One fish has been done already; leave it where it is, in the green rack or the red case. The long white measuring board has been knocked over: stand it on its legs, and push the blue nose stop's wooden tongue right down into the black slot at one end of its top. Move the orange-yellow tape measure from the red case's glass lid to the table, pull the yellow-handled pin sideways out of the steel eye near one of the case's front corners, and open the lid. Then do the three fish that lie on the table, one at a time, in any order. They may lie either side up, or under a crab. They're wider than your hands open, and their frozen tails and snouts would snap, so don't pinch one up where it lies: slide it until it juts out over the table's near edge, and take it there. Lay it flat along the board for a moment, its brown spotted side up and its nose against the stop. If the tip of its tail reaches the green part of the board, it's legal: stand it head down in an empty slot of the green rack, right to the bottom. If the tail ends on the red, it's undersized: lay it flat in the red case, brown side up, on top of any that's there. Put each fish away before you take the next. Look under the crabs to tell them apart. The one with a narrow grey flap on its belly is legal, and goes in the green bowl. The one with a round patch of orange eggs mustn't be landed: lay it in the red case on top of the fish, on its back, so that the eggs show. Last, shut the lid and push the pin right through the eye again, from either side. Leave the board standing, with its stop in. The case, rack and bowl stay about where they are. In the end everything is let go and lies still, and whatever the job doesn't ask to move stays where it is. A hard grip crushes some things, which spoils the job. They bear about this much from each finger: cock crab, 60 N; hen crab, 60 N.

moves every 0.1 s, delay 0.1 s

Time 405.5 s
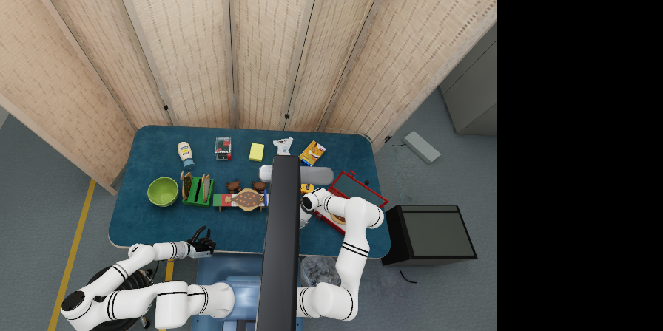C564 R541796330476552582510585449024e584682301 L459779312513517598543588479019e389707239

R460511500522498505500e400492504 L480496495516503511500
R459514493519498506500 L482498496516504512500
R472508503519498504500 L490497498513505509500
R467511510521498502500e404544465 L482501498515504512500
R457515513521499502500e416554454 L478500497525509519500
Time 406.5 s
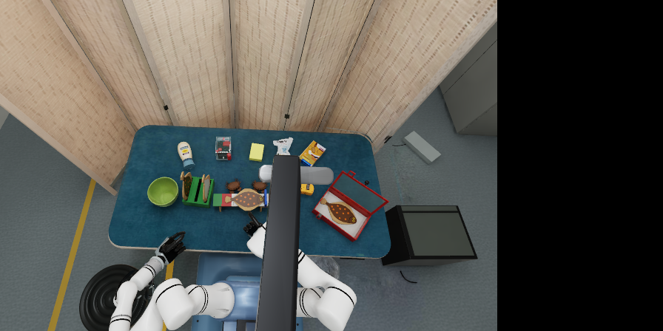C564 R507806337474500597500600500024e520699289 L436782308556457571492583555019e413727203

Re495502494 L474524511511500501500e513543525
Re495502494 L488513506505501499500
L496503503
hold
hold
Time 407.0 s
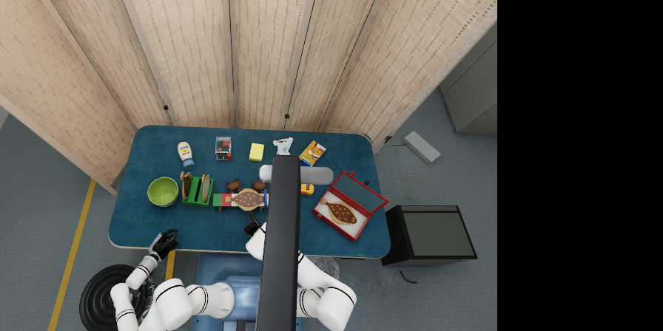C564 R507806337474500596501600500024e519699288 L428789311559450563490573567019e420743209

hold
hold
hold
hold
R498500507
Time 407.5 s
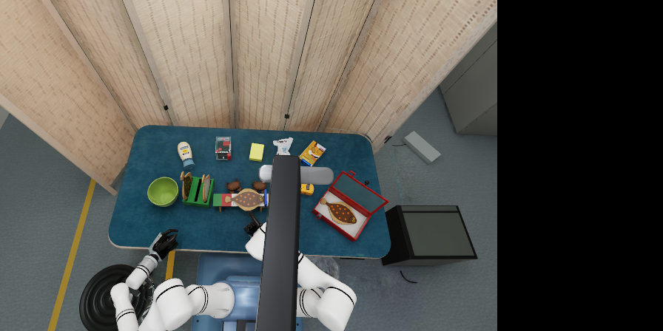C564 R508806337474500597500600500024e519699288 L428789311559450563490573567019e420743209

R496500512
R497500514
R499500508
R499500507
R499500507
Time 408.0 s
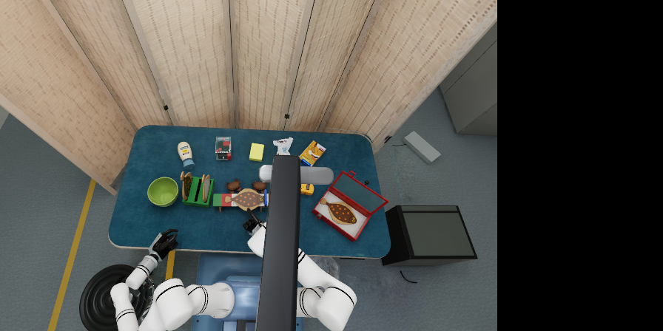C564 R506807342474500597500600500024e521699290 L428789311559450563490573567019e420743209

R498500508
R499500507
R498500507
R499500507
R499500504500500500472
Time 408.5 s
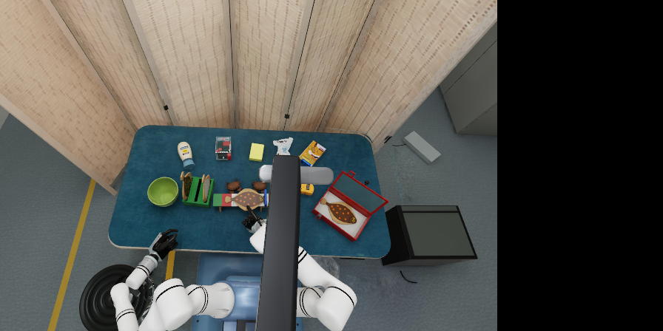C564 R505807346474500597500600500024e522699291 L428789311559450563490573567019e420743209

R500500501500500500472
hold
hold
hold
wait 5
R497487500
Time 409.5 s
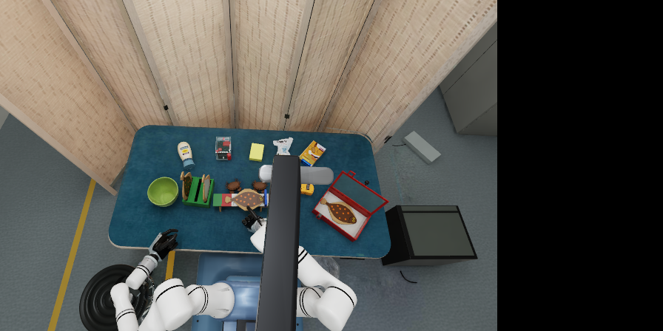C564 R505807346474500597500600500005e523696292 L428790311559450563490573567019e420743209

R493474500
R503465501500501501500
R517464499499502501500
R530463498497503500500
R534459498497503500500
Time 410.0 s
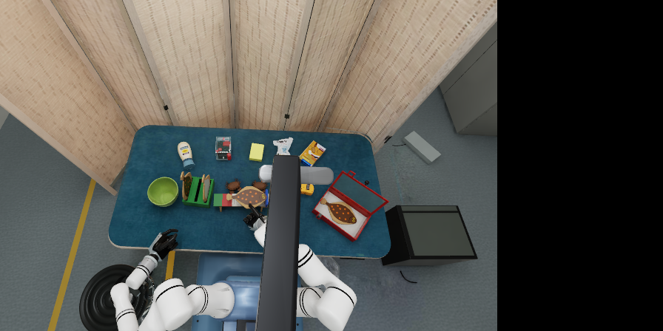C564 R510791344475503597500600497005e531682292 L428790311559450563490573567019e420743209

R543458498495506500500
R548459496493508500500
R553463494490510501500
R556467493488511501500
R562475494487514500500
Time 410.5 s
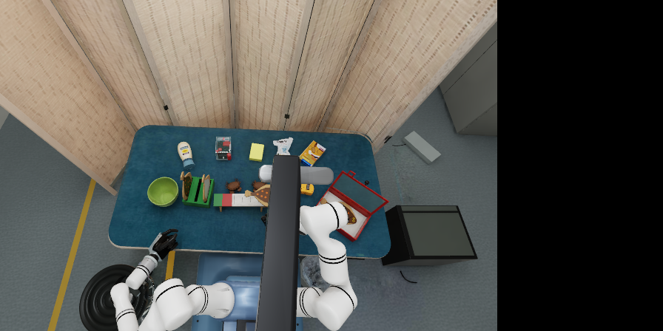C564 R531775340485516598499599484005e559662292 L428790311559450563490573567019e420743209

R564481494486516500500
R565493492485518500500
R565502491485518500500
R564511491487516499500e536513486
R563517493489515499500e531516490
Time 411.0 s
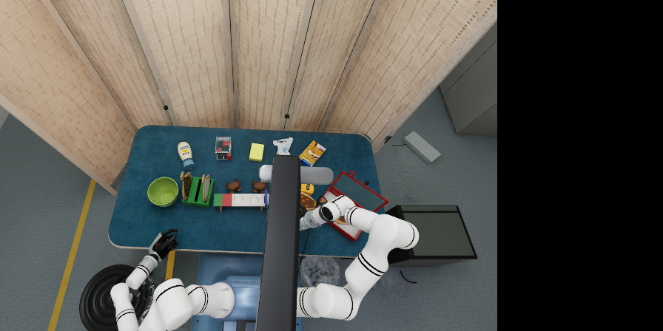C564 R562771334510541591492591460005e597662283 L428790311559450563490573567019e420743209

R561522495491512498500
R560526496492511498500
R559529499494510498500
R559531501494509497500
R557530506494508497500
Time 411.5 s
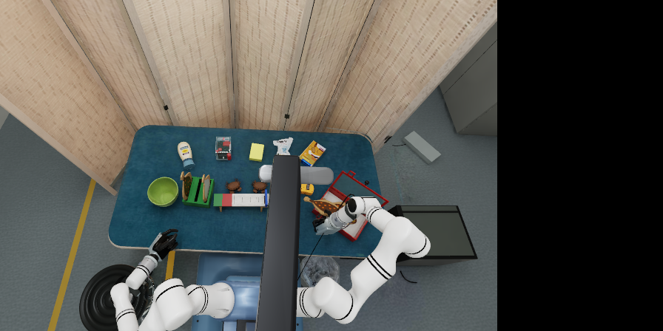C564 R596785332528553580486585449005e609673282 L428790311559450563490573567019e420743209

R555528509494507497500e514537509
R547523512494506497500e509537510
R539518513494504497500
R520509508497503499500
R506503502
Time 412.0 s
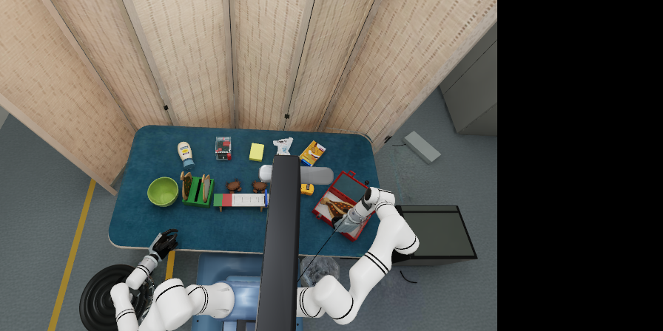C564 R618794337537558573486581443005e612687286 L428790311559450563490573567019e420743209

hold
hold
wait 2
R500512504
R501523508500499499500
R501526508
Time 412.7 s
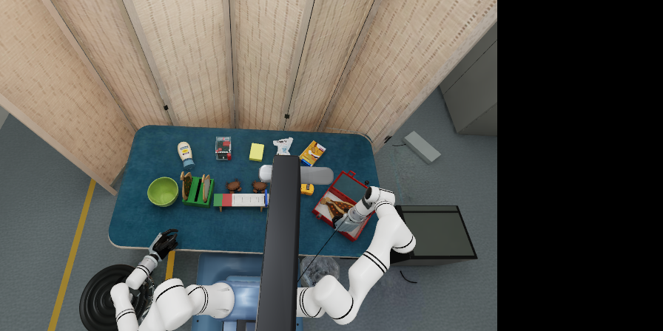C564 R617799338537558572486581443005e612692288 L428790311559450563490573567019e420743209

R502525508
R501518506
R501512502
R502502500508500503514
R503495499515501506512
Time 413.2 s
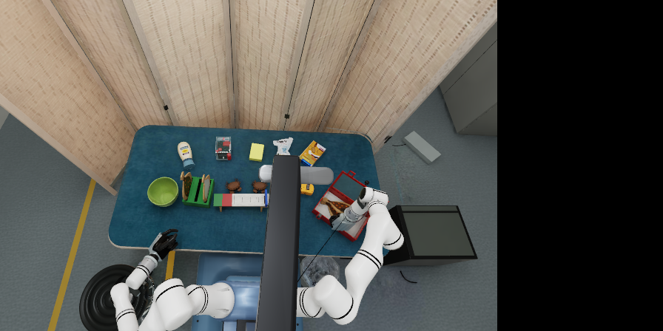C564 R618806341535555575485583446006e612699289 L428790311559450563490573567019e420743209

R502493497516496502511
R500495496515490496511
R498498494510487498516
R499499494506486501513e514506480
R502501496502487505509
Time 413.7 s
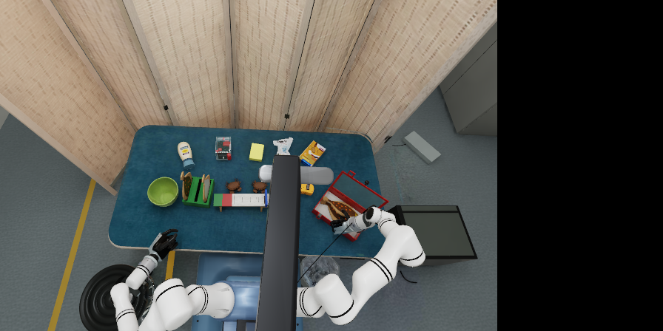C564 R617804338520538591493593463023e620696279 L428790311559450563490573567019e420743209

R502505496499486509505
R501509497494489504500
R499511497490491496500
R494510499488489493500
R495510499487489492500
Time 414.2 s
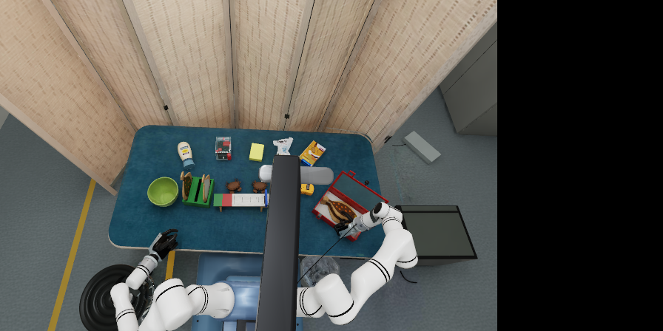C564 R617808337500547588498588453025e619703280 L428790311559450563490573567019e420743209

R496508499491487490500
R495506499494485488500
R495505497495485488500
R493505498496485490500
R493503496497488492500
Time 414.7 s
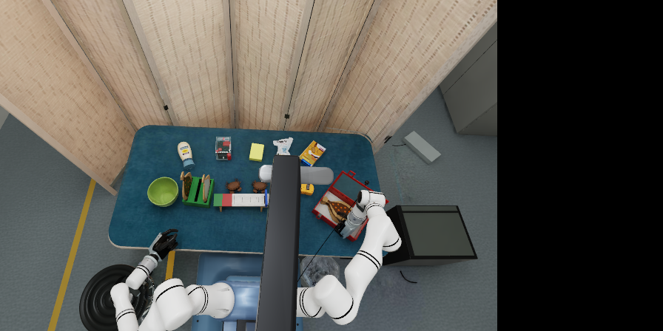C564 R615811336489561579529578444025e610704291 L428790311559450563490573567019e420743209

R493501496497492493500
R495499496498493494500
R495499496499493495500e497495502
R495499495498493494500e497495503
R494499496498493495500
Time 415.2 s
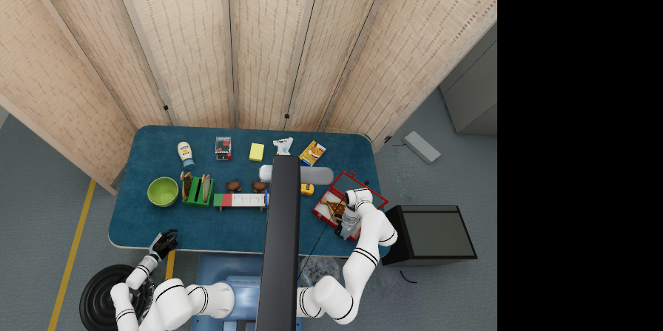C564 R612812334487565574544571445025e607701294 L428790311559450563490573567019e420743209

R496499498499496497500
hold
hold
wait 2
R500485500 L514499504501505511508
R500471500 L528498508501511522508
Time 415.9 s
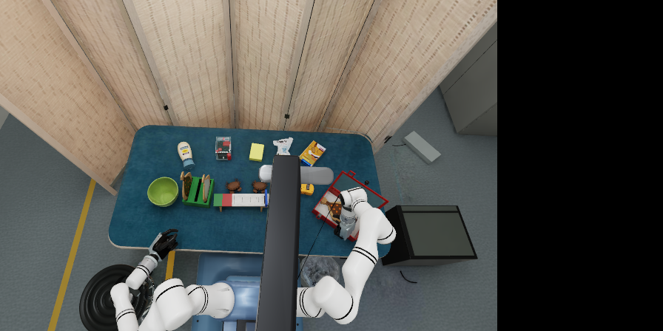C564 R611810333486567573548569446025e608697292 L429790311564453561487572568022e416741211

R495465494510495505500 L540492510498519525512
R488467487520491510500 L543489510494523527510
R484474478527488513500 L549483513491529524512e440466547
R480480478531486515500 L553481514487534520510e441470580
R483489478527488513500e531500444 L553479517485534514513
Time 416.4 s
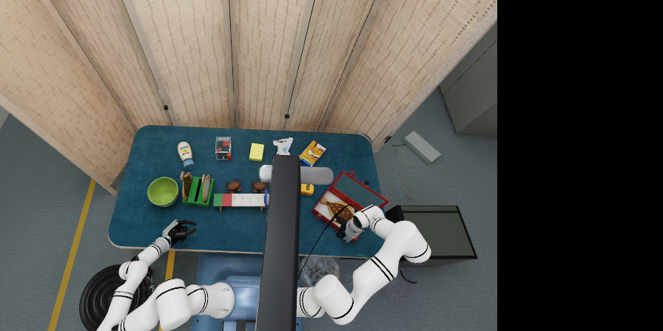C564 R606796329468538587543587478025e617683277 L450784317592486536486575564035e402730222

R485492483519492509500e528514451 L530486511492521507511
R480493483520489510500 L531484513491519504507
R484495487516491507500 L520493507492512503500
R488496483520493509500 L533483517496515504510
R482493482530489512500 L541484522493519508510
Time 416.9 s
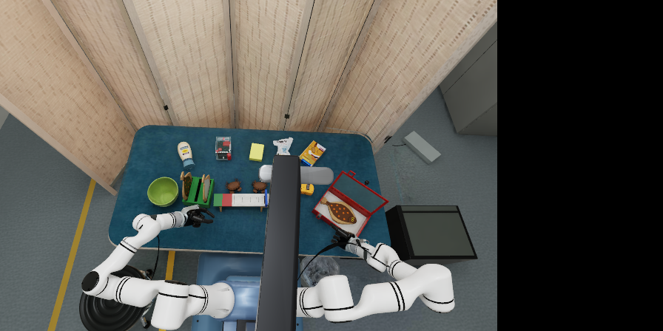C564 R597792321447494584528593524025e627695245 L468777324600502499499585553047e396718265

R483496477531490514500 L552480536502518514507
R484495480530492513500 L547488538509512521505
R489496488521495509500 L534500539518508527500
R495498494512498506500 L525508541523504530500
R499498498506499503500 L514521540525501531500
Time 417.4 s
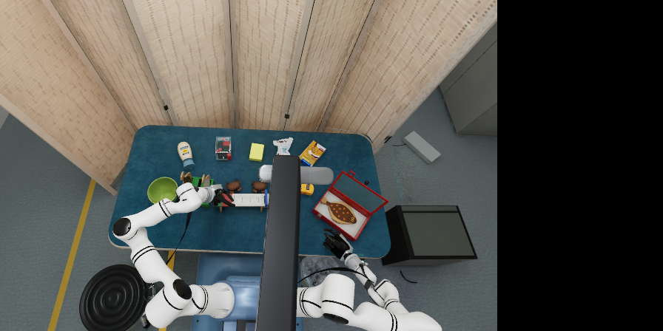C564 R590790312440452564507576564025e624718222 L490772344590541488478569569052e415707298

L509529540526499530500
L503521521514501519500
L501506505504502506500e513497505
L497500502
hold
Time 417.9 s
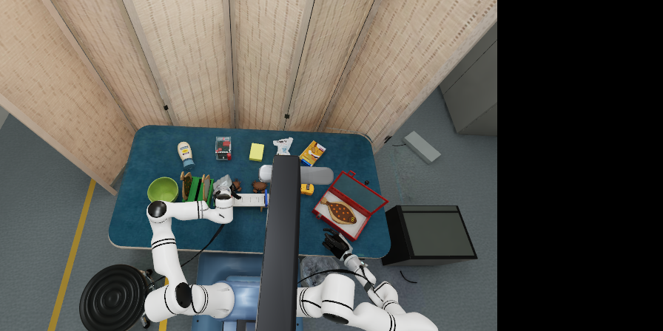C564 R590789312441450563507575566025e623721222 L492780354577564501463543582052e435706308

hold
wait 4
L497506511508496508500
L494512522516493516500
L490531527513497516500
L485546531508500512500
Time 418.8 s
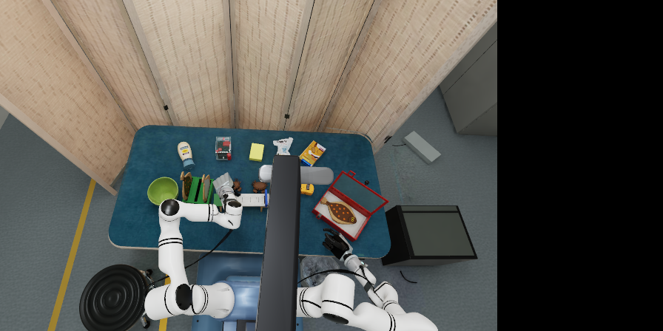C564 R590789312441450563507575566025e623721222 L491784360568572514454527585052e442709309

L483549530504500507500
L487545527502500503500
L487542526501500502500
L487542525501500502500
L495533515
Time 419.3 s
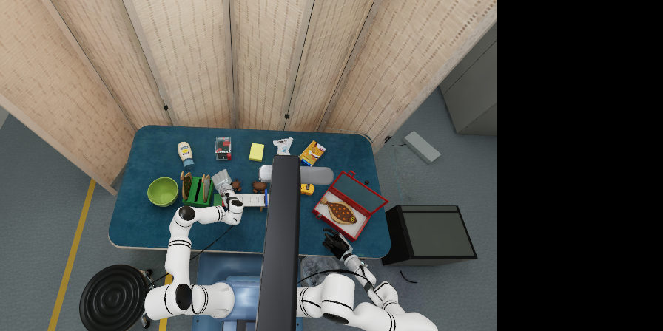C564 R590789312441450563507575566025e623721222 L485806376561577519452516586052e450723307

L503525505
L508521502
L507521502
L504512501500500500461
L502504499500500500461
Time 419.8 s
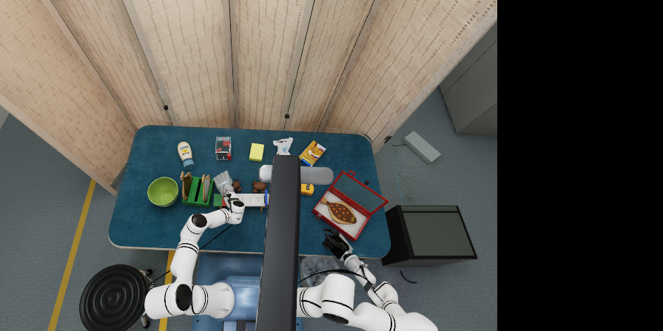C564 R590789312441450563507575566025e623721222 L487819378561577520452516586044e458732304

L499500500500500501480
L499500500500500501480
L499500500500500500480
hold
hold
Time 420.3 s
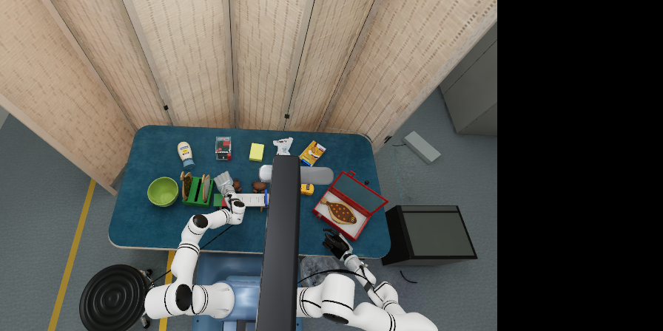C564 R590789312441450563507575566025e623721222 L487819378561577520452516586044e459731304

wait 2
L500486500
L500472500
L505462498501500497490
L511460493501500493490
L516455487501502487490
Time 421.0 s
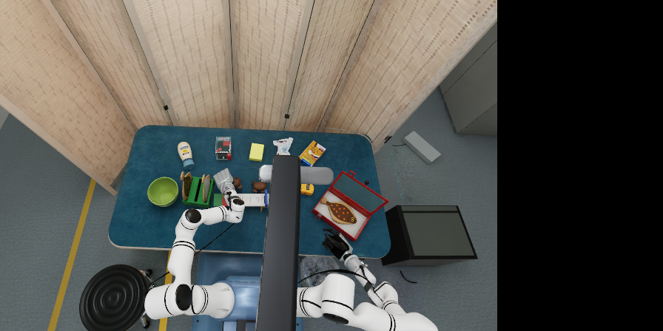C564 R590789312441450563507575566025e623721222 L489805377564574520453518587044e449723306

L516450485500502484490
L512446482498504477490
L512444480497506470490
L505448479495505466490
L505452478493505463490e438478466
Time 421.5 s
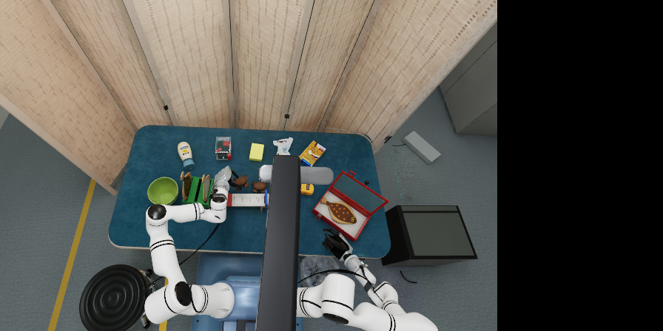C564 R590789312441450563507575566025e623721222 L496778367592538511473540588044e425711303

L501458478491504462490e447481463
L499462478490503463490
L495466477489500463490
L492468478489498463490
L486475477488495463490
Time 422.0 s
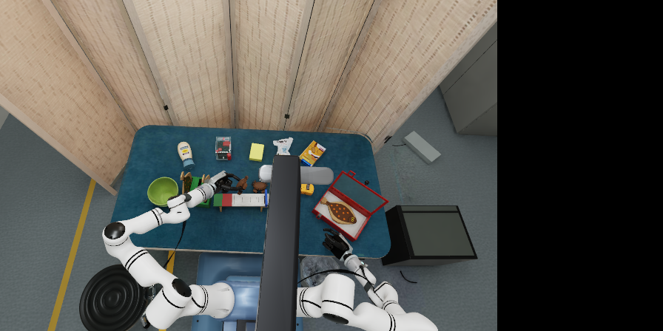C564 R590789312441450563507575566025e623721222 L495760354597475505512562577044e403705287

L482478476487493464490e493487489
L475491468489491466490e480523471
L471503460492489468490
L468524465490490472490
L468537471492494476490
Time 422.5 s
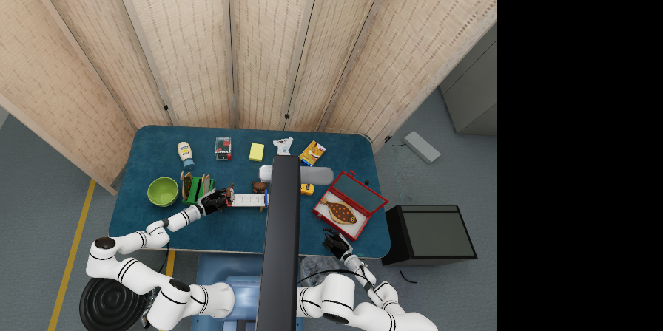C564 R590789312441450563507575566025e623721222 L483757341567431529536564568044e396708276

L476541480494498484490
L485537486496501489490e512542496
L494518495499502494490e508525497
L499506497
L500497500
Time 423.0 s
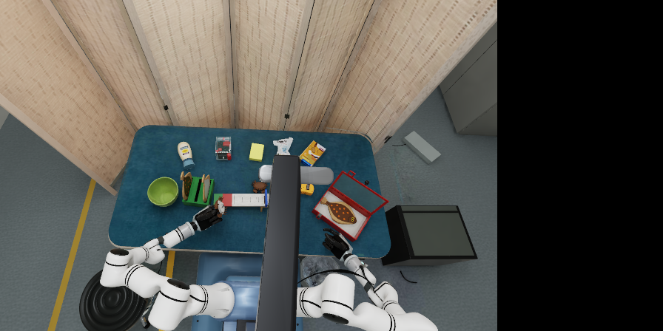C564 R590789312441450563507575566026e623721222 L473773334550422537549561563044e398725272

hold
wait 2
L490484502507499509490
L479469503514500518490
L471465506516500526490
L471470505517501531490
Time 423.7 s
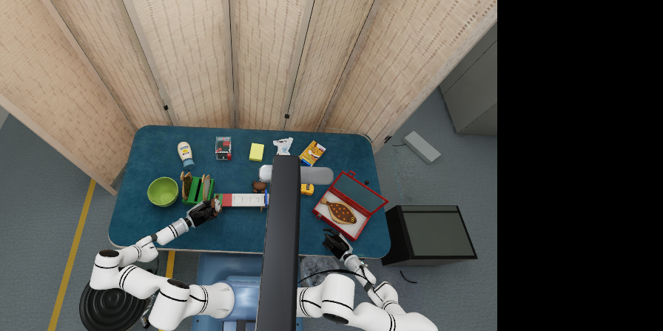C564 R590789312441450563507575566026e623721222 L467763335567430523535558574044e394713268

L471476506515502533490e492443478
L472480506514503534490e498446479
L473485505513505535490
L474487506512506535490
L474491507512508535490
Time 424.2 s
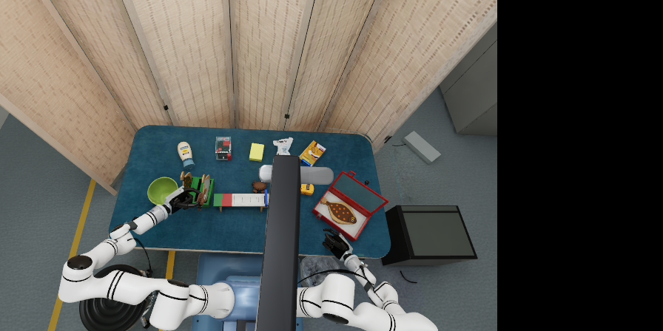C564 R590789312441450563507575566026e623721222 L453754338596473505510550586044e392687261

L474492508512509534490e511468491
L472497509513510534490e509477491
L471500509513511535490
L469503510513511533490
L470505512514512533490
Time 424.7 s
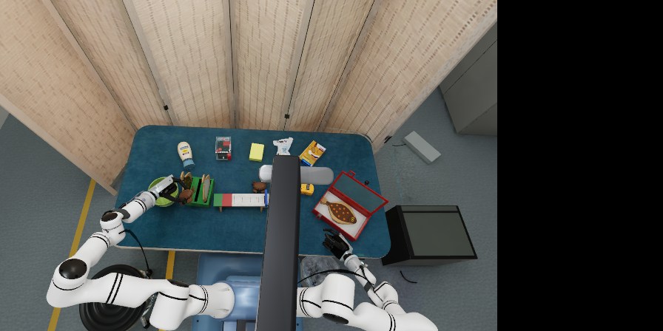C564 R590789312441450563507575566026e623721222 L439753342593536488501529596044e396674257

L466513514515511532490
L465518515515511530490
L464529517516509528490
L462536521518508528490
L465544522514505523500
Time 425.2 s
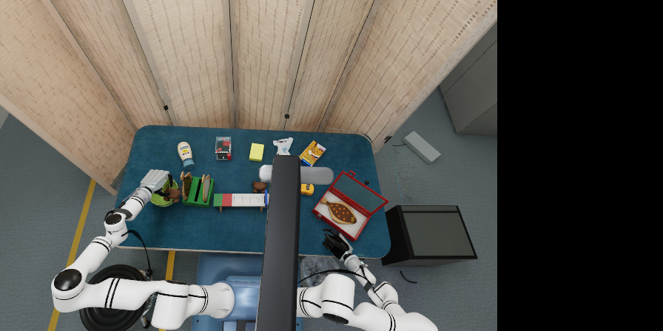C564 R590789312441450563507575566026e623721222 L420763351553584491514502599020e391686253

L468548522511503519500
L477544519508501514500
L500500500500500500500
L500500500500500500500
L494506504502501505500
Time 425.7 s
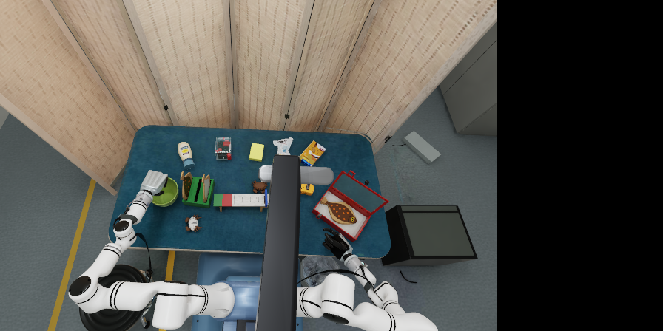C564 R590789312441450563507575566026e623721222 L410777359531595502520491598016e389711251

L499511500
hold
hold
hold
L504499479488497501515
L508498457477493501515
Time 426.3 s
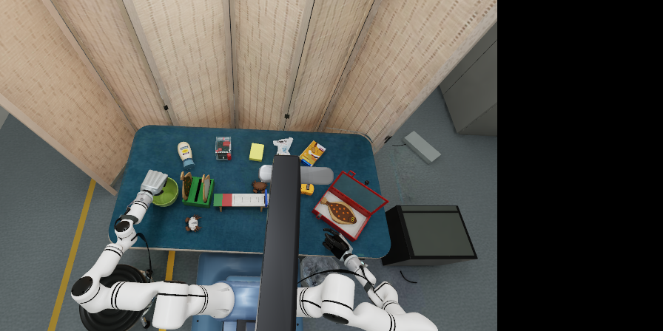C564 R590789312441450563507575566026e623721222 L410780357531595499518495598018e391709253

L516502450470491505534
L523510455469491505530
L515504472479494504515e540445548
L519511473492490501531e512489518
L530522465499487499530
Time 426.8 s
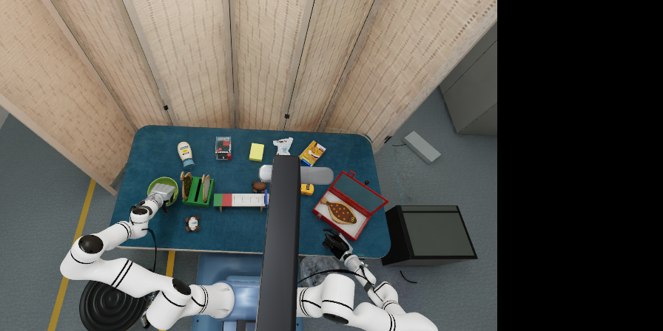C564 R590789312441450563507575566026e623721222 L418782337530589465503536593058e400678271

L540537467514488492515
L534543479528489490500
L525544491529490490500e484620446
L523544501526491490500e506604451
L514540504516495495500e514572470
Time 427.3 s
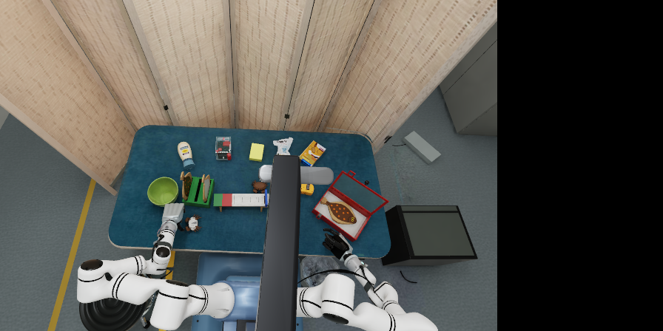C564 R590789312441450563507575566026e623721222 L433803328548588502486505599079e391714260

L508533503506498499500
L501514505
L501506499
hold
hold
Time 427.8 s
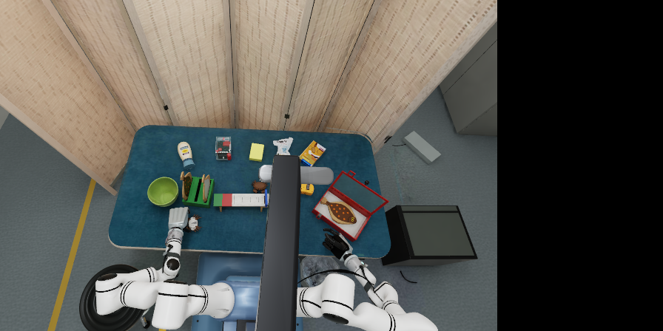C564 R590789312441450563507575566026e623721222 L435811329549587508485500599079e395731253

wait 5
L502507500
L505512501
L506512501
L504506501
L503505501
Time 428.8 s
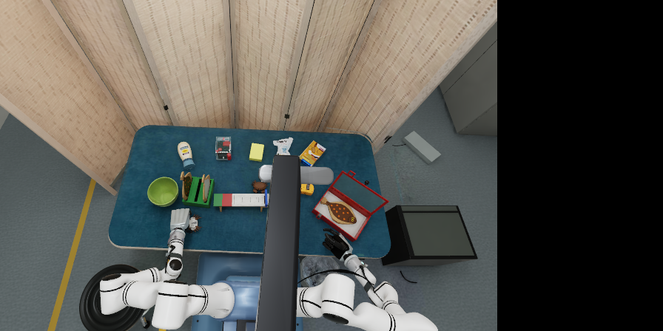C564 R590789312441450563507575566026e623721222 L437815328549587508484500599079e397734253

L504506501
L505507501
L504507501
L504507501
L504506501
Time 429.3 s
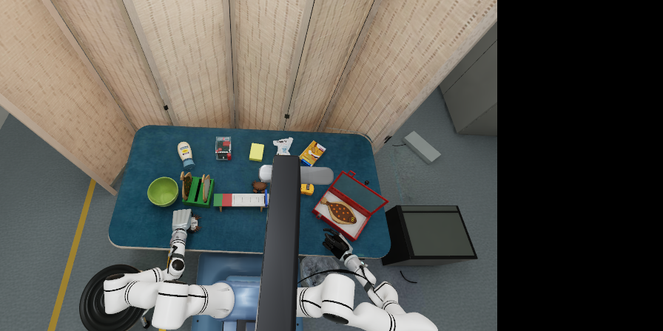C564 R590789312441450563507575566026e623721222 L438819329549587508484500599079e399737254

L503503501500501499460
L501500501500501499460
L500499500500501500481
L500499501500500501481
L500500501500500500481
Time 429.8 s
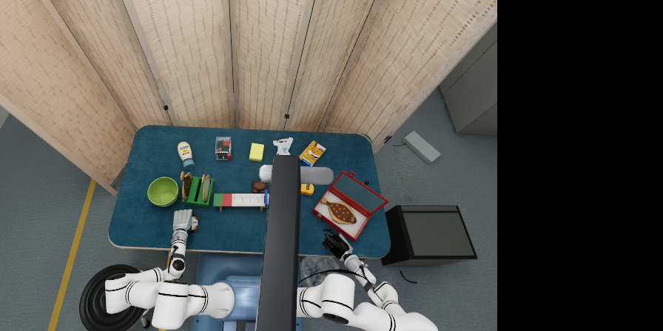C564 R590789312441450563507575566026e623721222 L438820329549587507485500599065e399737254

L502499501
hold
hold
hold
hold
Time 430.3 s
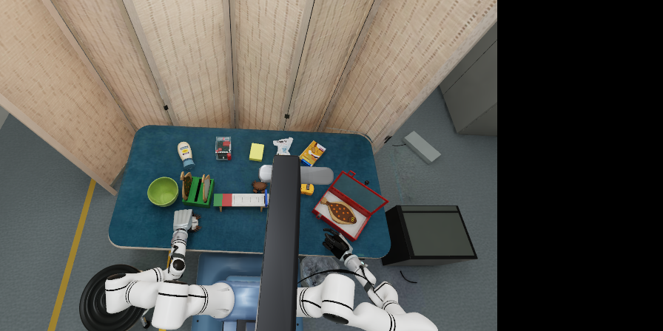C564 R590789312441450563507575566026e623721222 L439820329550587507485500599065e399736254

hold
L499486500
L499473500
L483465502498488495490
L469465501496477489490
L461458504494477484490
L462453505492480480490e480425506
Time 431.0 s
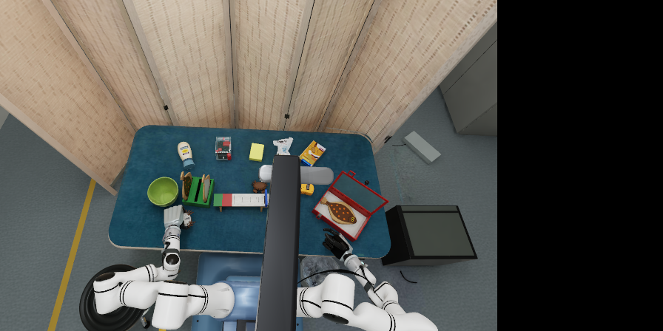C564 R590789312441450563507575566026e623721222 L429803330559579515463511592065e394721256

L464447513492487488490e489409519
L470446517491494496490
L476454527493488510490
L477465532493480523490
L483484535494478528490e546510592
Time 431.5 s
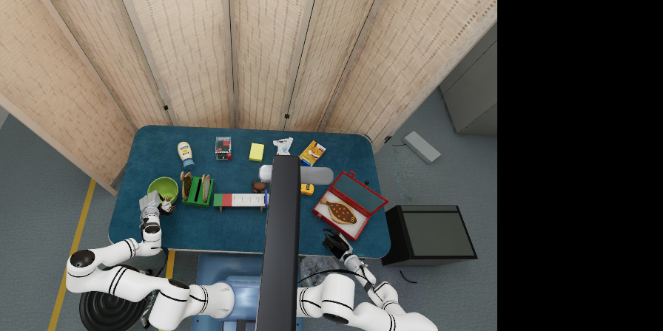C564 R590789312441450563507575566026e623721222 L413779341550584520438518577065e398693273

L483499537495478530490e560531588
L486513535496483524490
L487520535498488517490
L486523528498492511490
L490521525500495506490
